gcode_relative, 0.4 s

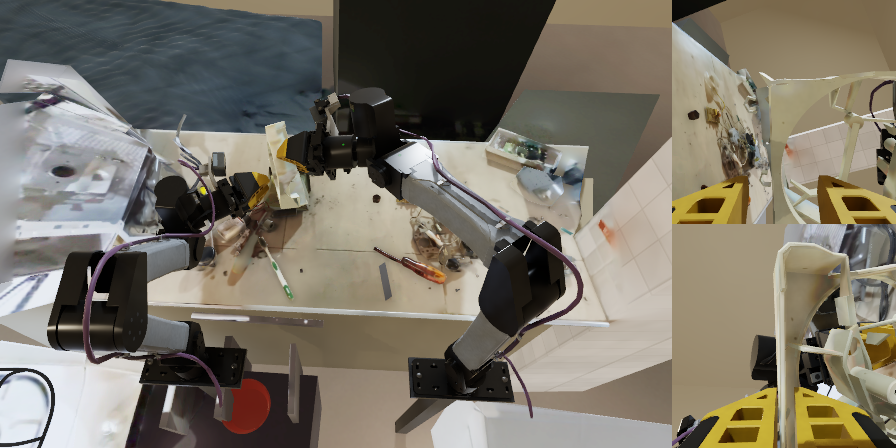R 300 91 346, 11 97 -23, 28 -25 -93, 5. L 325 150 228, 58 -82 1, -26 -18 95, 32. Camera -193 -21 877, 55 2 -84, 5 -100 1

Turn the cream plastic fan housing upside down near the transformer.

T1 G91 G1 X-4.4 Y-26.9 Z0.7 A-1.2 B-1.3 C0.9 S0.0
T2 G91 G1 X-15.5 Y51.3 Z8.0 A7.4 B0.2 C5.8 S44.4
